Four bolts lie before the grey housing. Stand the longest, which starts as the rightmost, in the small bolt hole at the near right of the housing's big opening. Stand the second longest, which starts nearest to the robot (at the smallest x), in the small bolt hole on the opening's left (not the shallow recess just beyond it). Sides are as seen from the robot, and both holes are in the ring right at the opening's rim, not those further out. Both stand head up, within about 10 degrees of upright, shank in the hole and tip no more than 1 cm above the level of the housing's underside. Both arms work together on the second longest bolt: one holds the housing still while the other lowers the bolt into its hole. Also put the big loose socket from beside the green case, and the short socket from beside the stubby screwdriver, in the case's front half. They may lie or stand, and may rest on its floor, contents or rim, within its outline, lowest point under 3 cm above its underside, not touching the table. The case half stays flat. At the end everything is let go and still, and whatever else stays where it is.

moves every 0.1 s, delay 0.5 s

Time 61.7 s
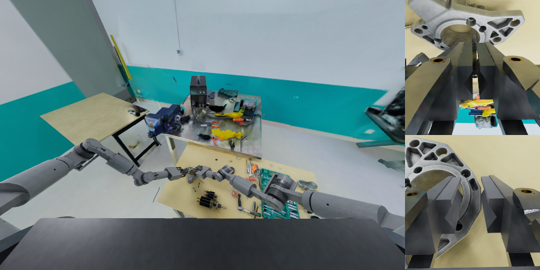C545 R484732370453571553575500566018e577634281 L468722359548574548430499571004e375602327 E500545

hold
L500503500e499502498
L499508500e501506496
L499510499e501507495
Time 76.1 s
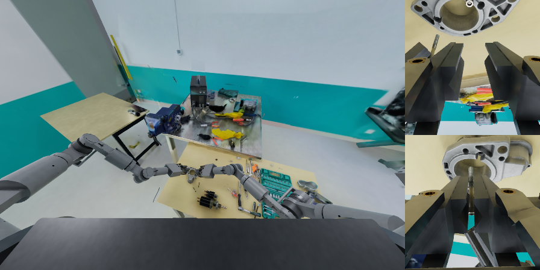C545 R488720357442573534460511409004e588640271 L470713362548574547430500571020e373596330 E500545

Re499500500
hold
hold
hold
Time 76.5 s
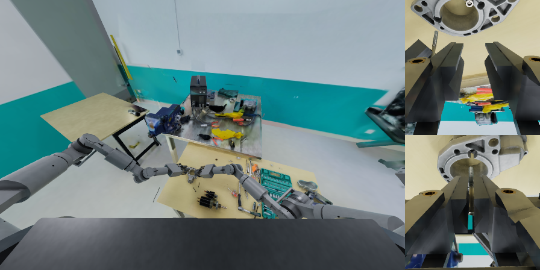C545 R486720356441574533450498414004e587640271 L470713362548574547430500571020e373596330 E500545

hold
R500503500e499500500
R500509500e498499500
R501510500e498499501
R500505500e499500500
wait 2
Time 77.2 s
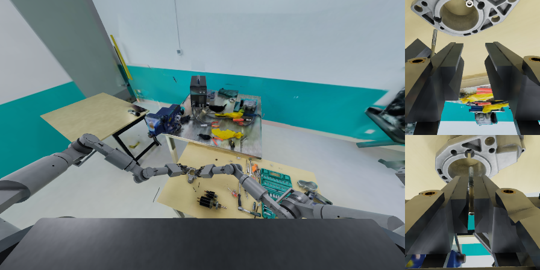C545 R487720356441574533449498414004e586640271 L470713362548574547430500571020e373596330 E500545

hold
hold
R500500501e499500500
R500502503e498499501
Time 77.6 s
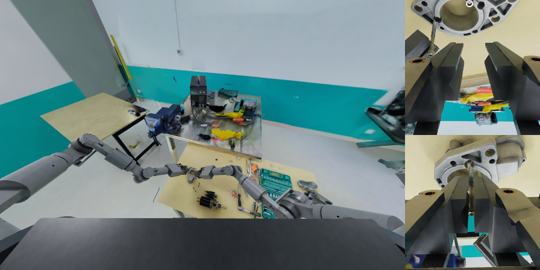C545 R487723356441574533449498414004e585639271 L470713362548574547430500571020e373596330 E500545

R499503503e498499502
Re499500501
hold
hold
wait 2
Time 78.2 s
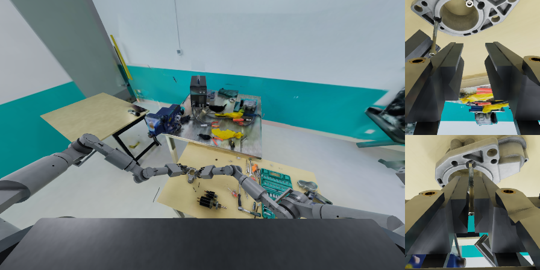C545 R487724357441574533449498414004e585639271 L470713362548574547430500571020e373596330 E500545

R500502499e500500499
R500505499e499500499
R500506499e499500499
R500503499e499500499
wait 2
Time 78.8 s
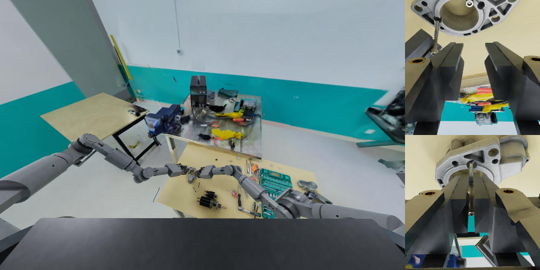C545 R487724357441574533449498414004e585639271 L470713362548574547430500571020e373596330 E500545

hold
hold
R500504500e499500500
R500511500e497499502
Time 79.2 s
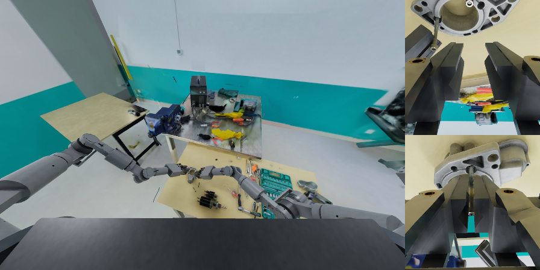C545 R486725357441574533449498414004e584639271 L470713362548574547430500571020e373596330 E500545

R500511500e497498503
R500505500e499499501
hold
hold
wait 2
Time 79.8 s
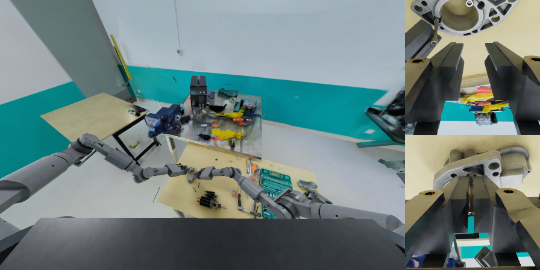C545 R487729357441574533450498414004e583638272 L470713362548574547430500571020e373596330 E500545

R500500501500500500518
R500499500500500500518
R500499500500500500516
hold
R500487500
R500475500e512505498
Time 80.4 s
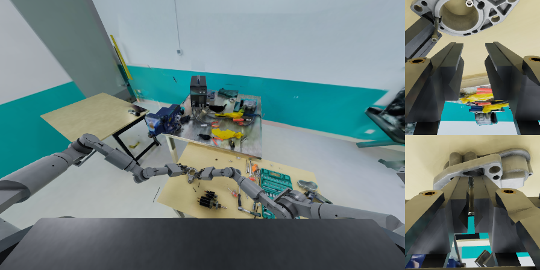C545 R487729357441574532449498414005e583638272 L470713362548574547430500571020e373596330 E500545

R500472500e514505499
R501473500
R501484500
R501497500
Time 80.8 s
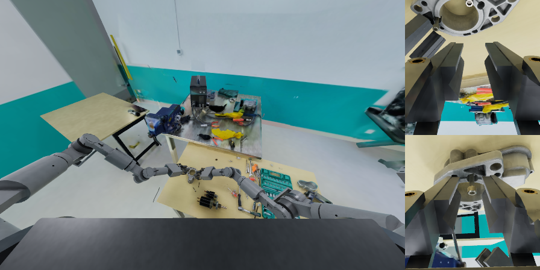C545 R486727357441574533449497414020e584639272 L470713362548574547430500571020e373596330 E500545

hold
hold
hold
hold
